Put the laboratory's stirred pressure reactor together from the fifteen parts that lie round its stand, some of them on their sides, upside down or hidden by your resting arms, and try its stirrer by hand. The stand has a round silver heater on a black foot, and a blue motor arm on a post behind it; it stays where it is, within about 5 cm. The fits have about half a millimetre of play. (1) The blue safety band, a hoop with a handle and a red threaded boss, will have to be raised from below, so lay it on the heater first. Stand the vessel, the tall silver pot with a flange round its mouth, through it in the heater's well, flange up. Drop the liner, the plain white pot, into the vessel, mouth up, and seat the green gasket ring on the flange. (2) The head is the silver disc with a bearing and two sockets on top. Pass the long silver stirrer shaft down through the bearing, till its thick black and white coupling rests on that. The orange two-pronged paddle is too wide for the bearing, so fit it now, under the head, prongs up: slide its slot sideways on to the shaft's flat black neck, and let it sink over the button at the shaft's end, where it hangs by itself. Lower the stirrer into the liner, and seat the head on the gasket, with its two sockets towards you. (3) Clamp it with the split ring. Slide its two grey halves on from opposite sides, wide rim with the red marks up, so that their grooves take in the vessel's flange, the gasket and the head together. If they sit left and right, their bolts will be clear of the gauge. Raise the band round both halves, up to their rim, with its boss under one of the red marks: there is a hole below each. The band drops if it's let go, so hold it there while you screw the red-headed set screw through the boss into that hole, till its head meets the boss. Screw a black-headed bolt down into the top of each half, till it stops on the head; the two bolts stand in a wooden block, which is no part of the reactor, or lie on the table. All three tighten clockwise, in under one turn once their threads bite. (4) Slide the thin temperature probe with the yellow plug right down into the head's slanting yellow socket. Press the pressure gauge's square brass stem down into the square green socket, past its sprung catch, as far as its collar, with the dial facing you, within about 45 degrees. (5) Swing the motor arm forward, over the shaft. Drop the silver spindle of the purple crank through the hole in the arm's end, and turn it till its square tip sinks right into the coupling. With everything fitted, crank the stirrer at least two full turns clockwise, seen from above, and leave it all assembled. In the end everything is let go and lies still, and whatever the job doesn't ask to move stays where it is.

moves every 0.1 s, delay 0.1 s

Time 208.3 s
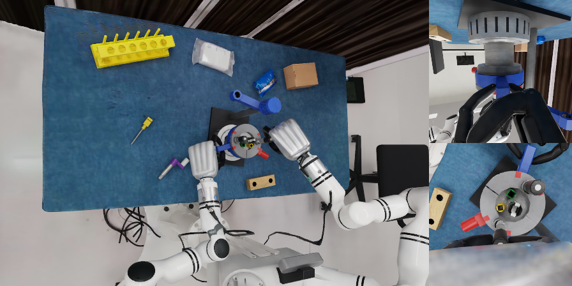C565 R632689267493600495435499576018e710622223 L603712261592522534466499594017e533668183

R501499501500473501490
R501499500500473500490
R501499500500474500490
R501499500500473500490
